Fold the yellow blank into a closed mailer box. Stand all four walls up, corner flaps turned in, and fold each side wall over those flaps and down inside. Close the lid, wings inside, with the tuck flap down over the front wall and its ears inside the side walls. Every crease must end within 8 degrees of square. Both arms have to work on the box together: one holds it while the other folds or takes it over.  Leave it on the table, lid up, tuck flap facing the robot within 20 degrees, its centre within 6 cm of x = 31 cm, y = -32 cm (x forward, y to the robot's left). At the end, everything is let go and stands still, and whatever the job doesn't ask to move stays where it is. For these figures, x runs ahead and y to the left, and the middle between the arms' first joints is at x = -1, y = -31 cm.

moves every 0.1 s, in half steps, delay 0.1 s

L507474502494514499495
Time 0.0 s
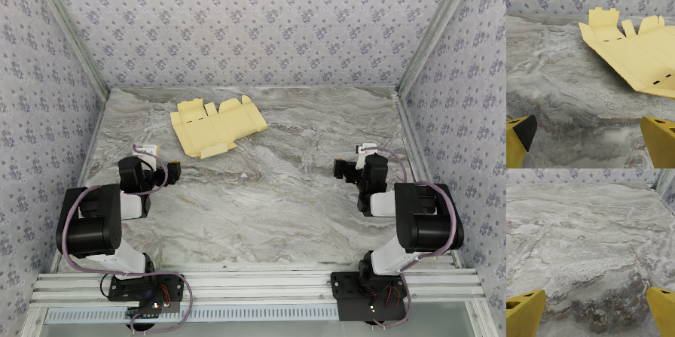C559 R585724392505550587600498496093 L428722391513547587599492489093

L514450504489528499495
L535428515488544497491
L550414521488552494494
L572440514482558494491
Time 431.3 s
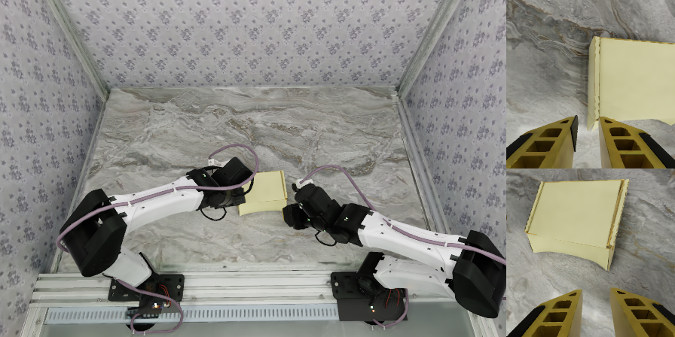C559 R528719345463578551592523533021 L487718358517590539597477510015

R483522526543544481491 L585502568468534444493
R479514532544542485491 L583502567477532449492
R467502536547540488495 L583502567485528456500
R458492544544534498493 L573504550494524464500
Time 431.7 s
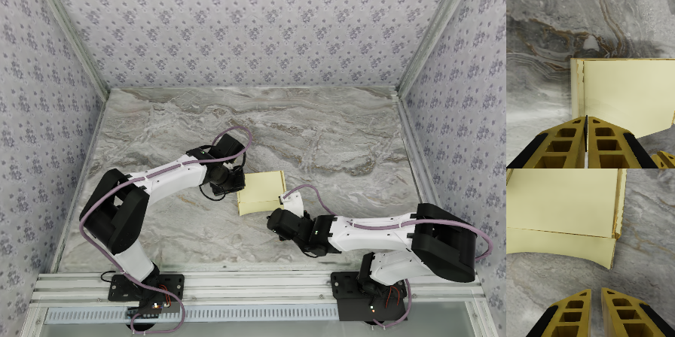C559 R524728344483575564597503523005 L491723367532592521593465510000

R456492545538526503500 L561508536499518470500
R469494548529520508500 L547508527503514475500
R473496547523514507500 L540508525504512476500
R477492541521510507500 L536512523504510479500
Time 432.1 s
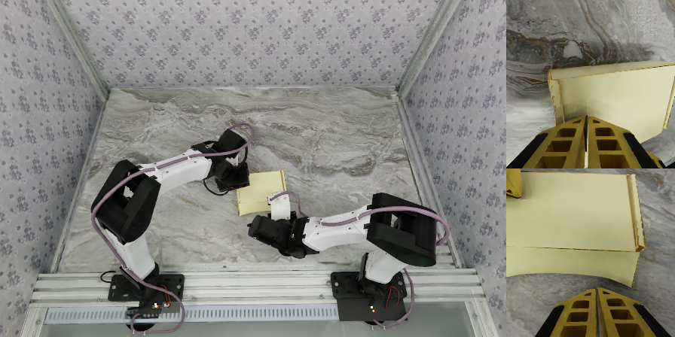C559 R517732348490568572599499515000 L496725370539590518591459506000

R486492537518510504500 L531512519502510480500
R495490532517508502500 L527512514500510484500
R498492530516508500500 L526512513500510484500
R502492529514506499500 L524512511499510486500
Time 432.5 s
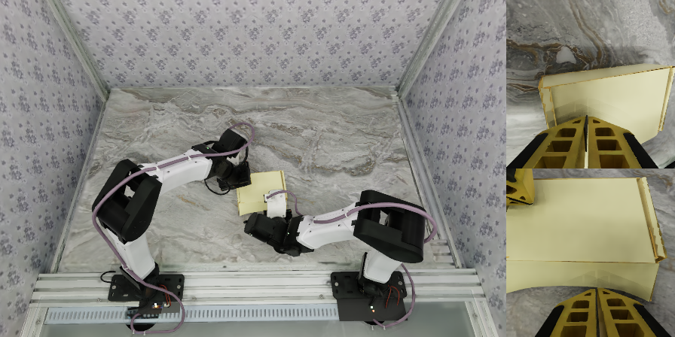C559 R515732351489567574599501513000 L497725371541589519590458505000

R502496529513506497500 L524512511499510486500
R503496526513506497500 L524512511499508486500
R503496526512506496500 L522512511497508487500
R501496524510504497500 L517512505497506490500
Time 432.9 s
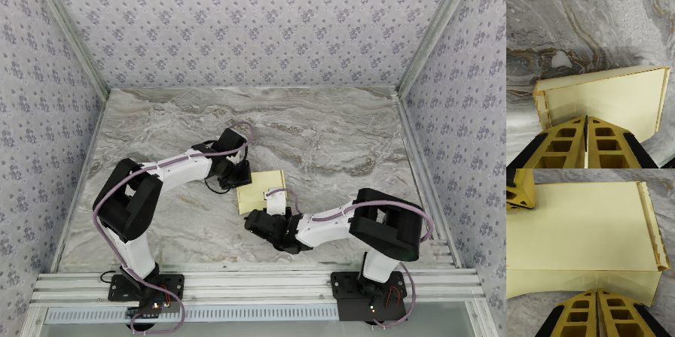C559 R515733353489566575599501513000 L498725372544588519589454504000

R501492524512504498500 L514510499497506492500
R500492523512504498500 L513512497496506495500
R498494520509504498500 L512512498496504495500
R501498517508504497500 L509512498498504497500
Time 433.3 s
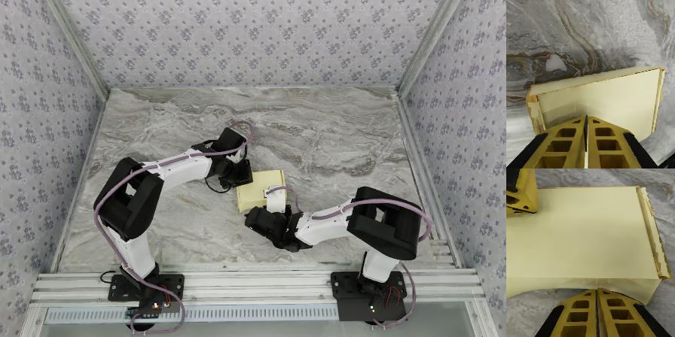C559 R515733355490565575599501513000 L499725373546587519588453503000

R500496516509504498500 L508512497
R500496513509504498500 L505510496
R500496513509504498500 L505512496
R502496512509504498500 L505512496
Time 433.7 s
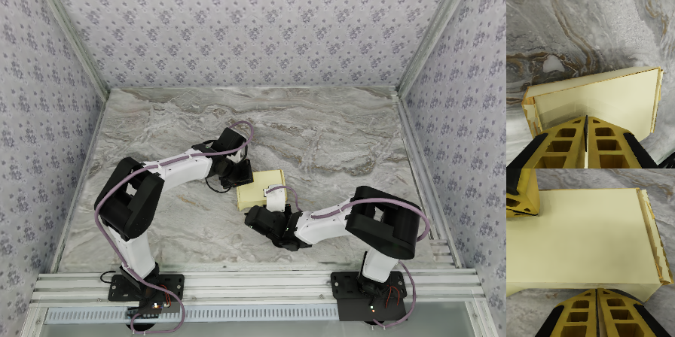C559 R515733356490565576599501512000 L499725373547586519588452502000

R502496512509504498500 L505510496
R503494510507504499500 L505510496
R503492510507504499500 L505512496
R502492509506504498500 L503510495
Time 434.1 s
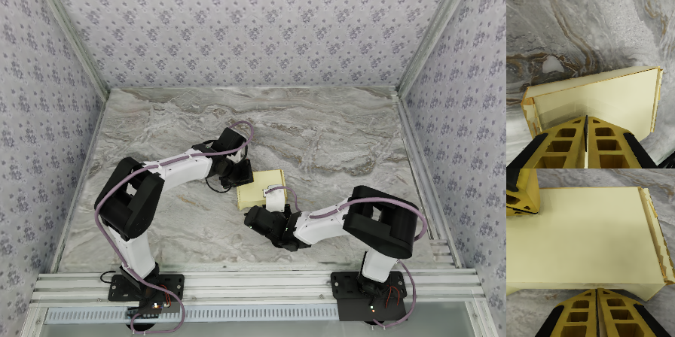C559 R515733356490564576599500513000 L499725373547586519588452502000

R502492509504504499500 L503512495
R501494504 L503512495
R501496502 L502510493494502499500
L501510492494502499500
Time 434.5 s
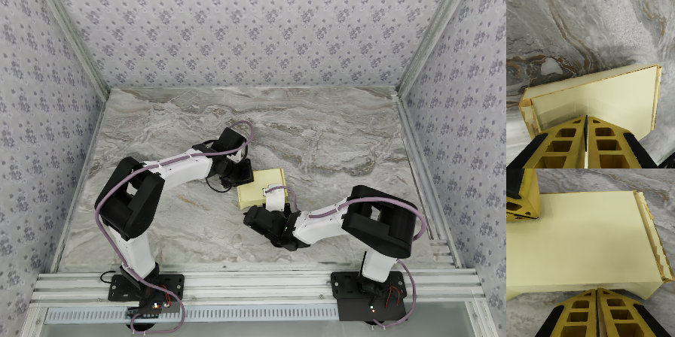C559 R515733357492562578599499511000 L500725373547586519587451502000

L501512492494502499500
L501512492494502499500
R501492482 L501512492494502499500
R504488463 L501510492494502499500
R524484463490492510500 L501510492493502501500
R547484466481484518500 L501512492493502501500
R569490474470476524500 L501510492496502501500
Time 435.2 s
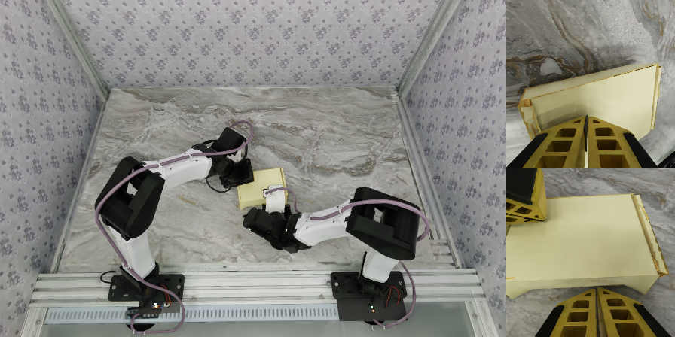C559 R517729355488562578599505511000 L500725374548586519587451502000

R569504481464470526500 L501510492
R553512486461462528500 L499510493
R537514486461454531500 L499510493
R524514491461448534500 L499510493
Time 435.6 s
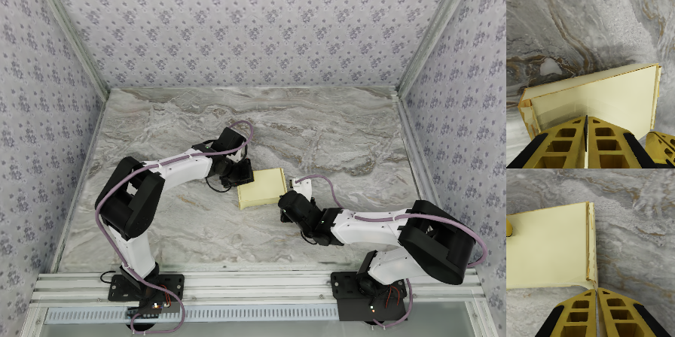C559 R531727359479568570598518512000 L500725374548586519587451502000

R512512493462444535500 L499510493
R496514495461440538500 L499510493
R482508499463438540500 L499510493
R459504507462438543500 L499510493
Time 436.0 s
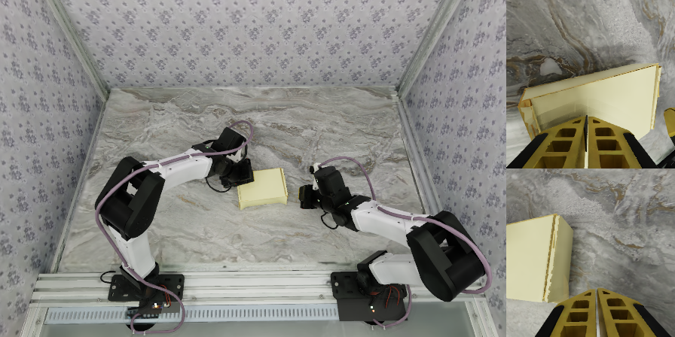C559 R541728367460574554592536518000 L500725374548586519587451502000

R445496511463440547500 L499510493
R430494505465442549500 L498510494
R423494497463446550500 L498510494
R425492476470456539500 L498510494
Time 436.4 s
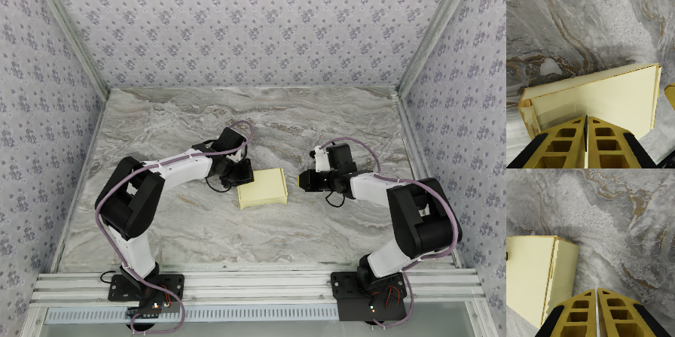C559 R538729376442573537582551527000 L500725374548586519587451502000

R432490459478468530500 L499510493
R445490447483476521500 L499510493
R453494450485482517500 L499510493
R454496455486484514500 L499510493
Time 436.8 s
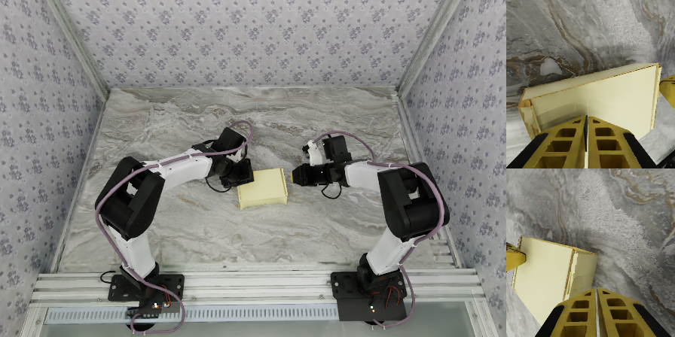C559 R531728377433569527574559532000 L500725374548586519587451502000

R458496460486486514500 L499510493
R465496462486488514500 L499510493
R470496465488488514500 L499510493
R484496470488490514500 L499510493
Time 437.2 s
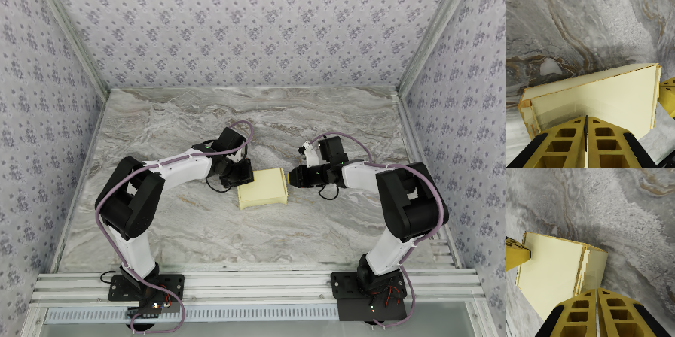C559 R530728376432569525573560532000 L500725374548586519587451502000

R492496471488488514500 L499510493
R494496469488488514500 L499510493
R495494468490488513500 L499510493
R497492467489488512500 L498510494
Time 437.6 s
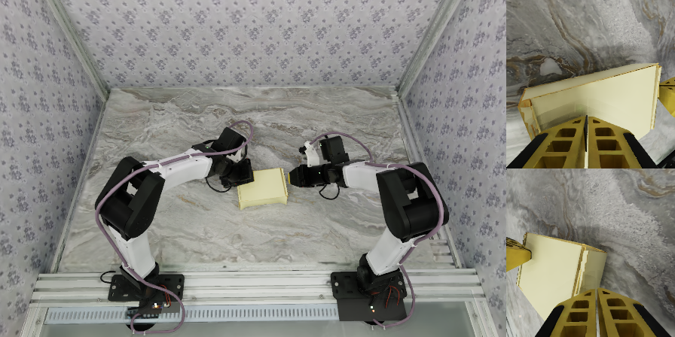C559 R530728376432569525573560532000 L500725374548586519587451502000

R498492466487488513500 L498510494
R501488466487486513500 L498510494
R500484467490486513500 L499510493
R492484468490486513500 L499510493
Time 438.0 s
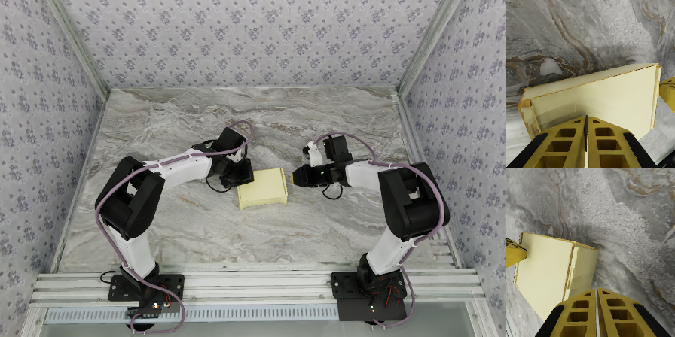C559 R533728376433570525574560531000 L500725374548586519587451502000

R485484466491486515500 L499510493
R481484467491486515500 L499510493
R482482468491488515500 L499510493
R482482468491488515500 L499510493
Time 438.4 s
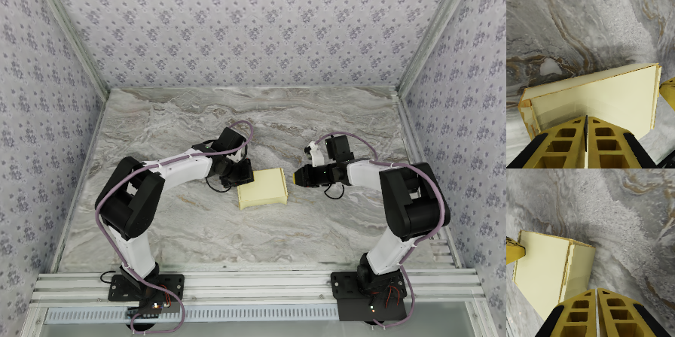C559 R534729376433570524574560531000 L500725374548586519587451502000

R482482471491488515500 L499510493
R483482475493488513500 L499510493
R485482481497492512500 L499510493
R488484489499494508500 L498510494
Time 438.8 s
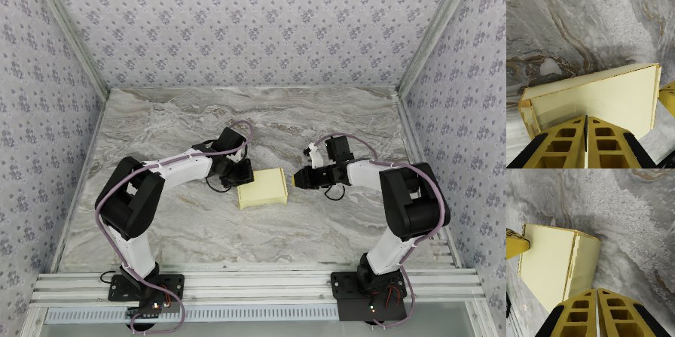C559 R533728373429568519570564531000 L500725374548586519587451502000

R492488493501496507500 L498510494
R496496495 L498510494
R499502496 L499510493
R502504499 L499510493
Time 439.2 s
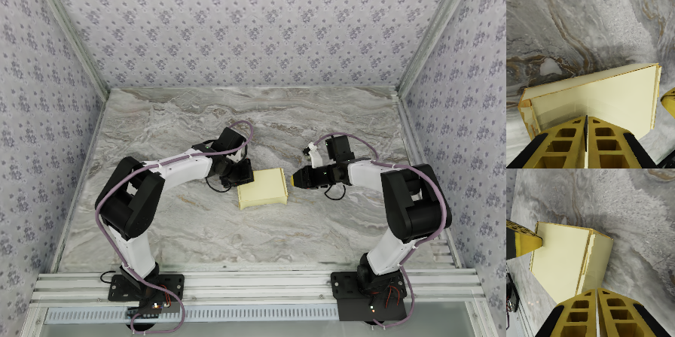C559 R532726372427566518567566533000 L500725374548586519587451502000

R502504499 L499510493
R502504499 L499510493
R502504499 L499510493
R502504499 L499510493
R502504499 L498510494
R502504499 L498510494
R502504499 L498510494
R502504499 L499510493
R502504499 L499510493
R502504499 L499510493
R502504499 L499510493
R502504499 L499510493
R493510501500498497500 L502516493494498502500
R484516500500494497500 L502522493494496502500
R486514501 L503520488494496502500
R487514503 L504520482494496502500
R481514502 L503520478495496504500
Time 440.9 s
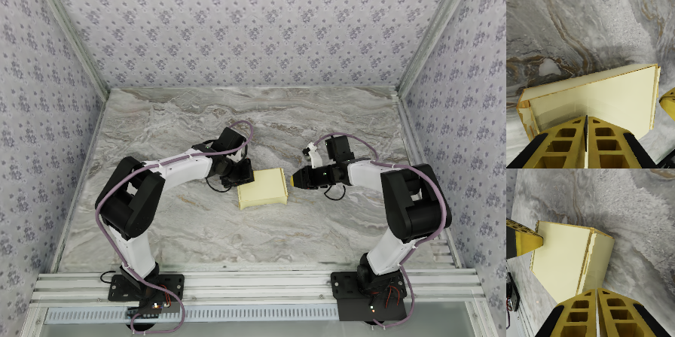C559 R531726372427566517567566533000 L500725374548585519587450502000

R476512501 L502520473495498504500
R474512503 L500522472495498504500
R474512506 L498522471494498505500
R475512507 L496522470492498506500
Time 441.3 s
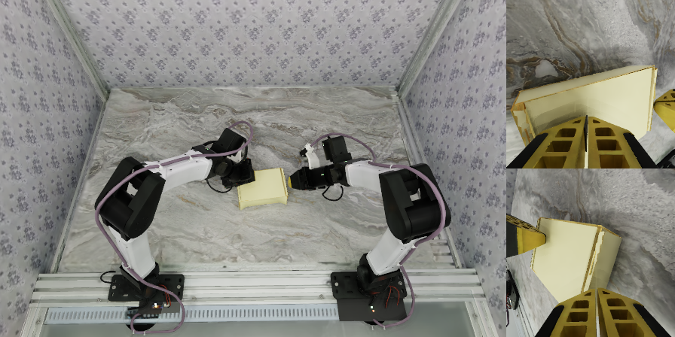C559 R529726371426566516567566535000 L501725374550584521586449502000

R478512507 L496522470491498507500
R479512509 L495522471492498509500
R481512508 L495522471492500509500
R482512506 L495522471492500509500
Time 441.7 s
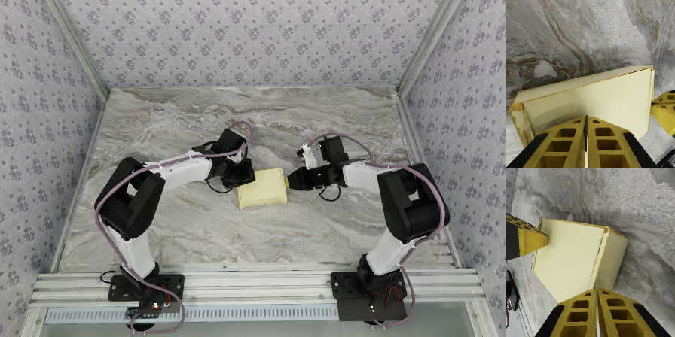C559 R527726371427566516567566535000 L501725374550584521586448502000

R485512507 L495522471492500509500
R485510507 L495522471492500509500
R485510507 L495522471492500509500
R485510507 L495522471492500509500
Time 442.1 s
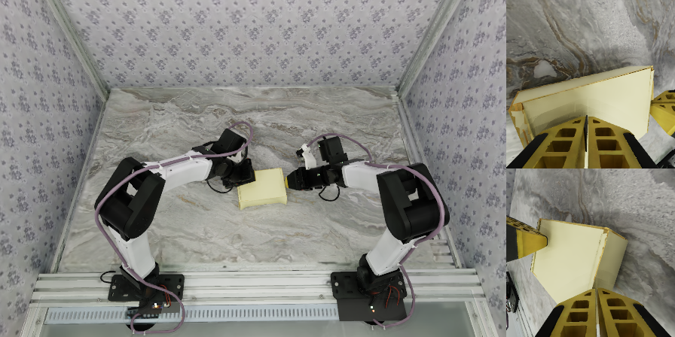C559 R527726371427566516567565534000 L501725374550584521586448502000

R485510507 L495522471492500509500
R485506504 L495522471492500509500
R486500501 L495522471492500509500
R486496501 L495522471492500509500
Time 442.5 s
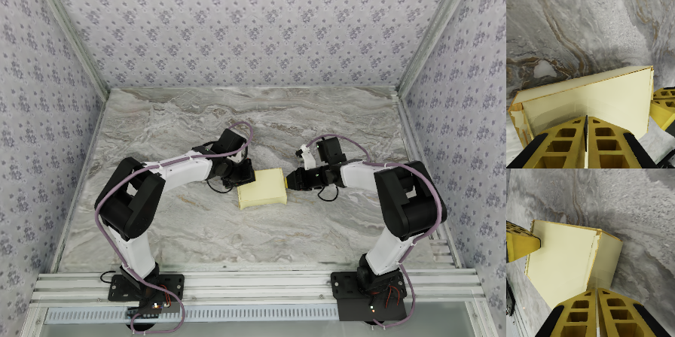C559 R527728372428568517569564533000 L501725374550584521586448502000

R487494500501496504500 L495522471492500509500
R487494500501496504500 L495522471492500509500
R487492500501496504500 L495522471492500509500
R487492500501496504500 L495522471492500509500
R496492498501496504500 L494522469492500509500
R504492499501498504500 L495522471492500509500
R503492498 L495522471492500509500
R510492500 L495522471492500509500
R516492500 L495522471492500509500
R518492501 L495522471492500509500
R522490498501496504500 L494522469492500509500
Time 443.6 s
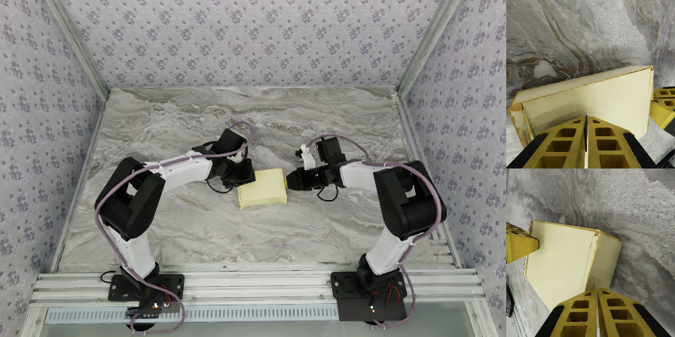C559 R527729372428568517569564533000 L501725374550584521586448502000

R527490499 L495522471492500509500
R530492499 L494522469492500509500
R525492496 L494522469492500509500
R519494492 L495522471492500509500
